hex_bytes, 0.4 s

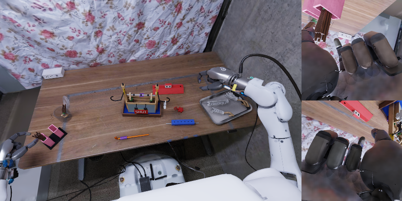R 251 580 494, -40 90 20, 8 25 -97, 20, tips -44 -140 235, -43 -170 238, -20 -140 138, -1 -141 133, 16 -150 128. L -607 743 275, 33 72 61, -86 -3 51, 46, tips -89 135 214, -89 194 219, -43 153 124, -25 150 119, -9 162 112. Camera 878, 0 83 57, 100 0 0

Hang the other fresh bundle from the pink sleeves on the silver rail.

800800800800800800C0C8008008008008008008008008008008008008008008008038058848008008007DE800800800800800800800800800800800800800800800
